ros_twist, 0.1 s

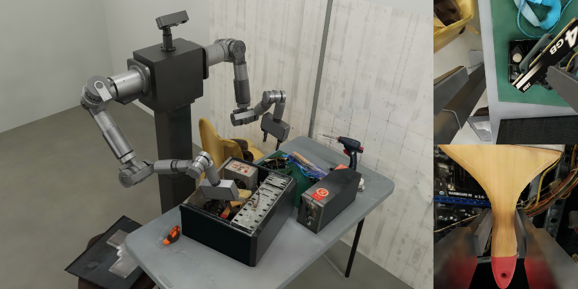R 531 -112 117, 18 28 -94, 89 36 28, 21. L 342 377 138, -13 -2 -99, 99 3 -13, 79. Camera 1502 -1046 1374, -61 55 -56, 67 74 0

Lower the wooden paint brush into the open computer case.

right_twist: {linear: {x: 0.014, y: 0.000, z: -0.152}, angular: {x: -0.01, y: -0.12, z: 0.05}}
right_gripper: {position: 0.008}
left_twist: {linear: {x: 0.000, y: 0.000, z: 0.000}, angular: {x: 0.00, y: 0.00, z: 0.00}}
left_gripper: {position: 0.080}
